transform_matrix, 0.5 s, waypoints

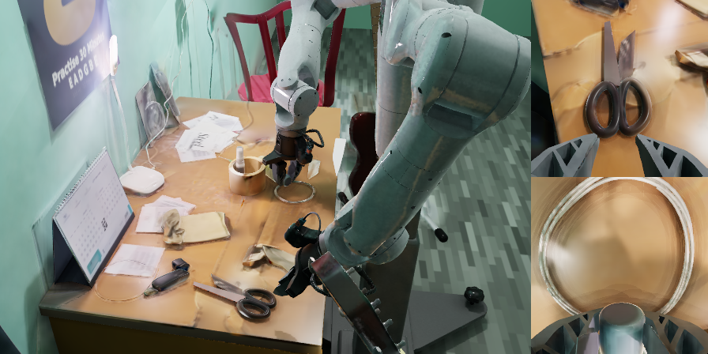R 260 -100 23, 6 -6 -100, 74 68 1, 28. L 212 353 84, 57 -24 -79, -39 -92 0, 26. Camera 132 1123 831, 12 -83 -55, -99 -14 0
right matrix: -0.674 0.737 0.062 0.260 0.734 0.676 -0.058 -0.100 -0.085 0.006 -0.996 0.023; gripper: 0.028
left matrix: 0.727 -0.387 0.567 0.212 -0.307 -0.922 -0.236 0.353 0.614 -0.003 -0.789 0.084; gripper: 0.026

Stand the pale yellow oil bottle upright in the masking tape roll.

right matrix: -0.661 0.747 0.068 0.257 0.746 0.664 -0.047 -0.105 -0.081 0.020 -0.997 0.052; gripper: 0.015
left matrix: 0.727 -0.387 0.567 0.212 -0.307 -0.922 -0.236 0.353 0.614 -0.002 -0.790 0.084
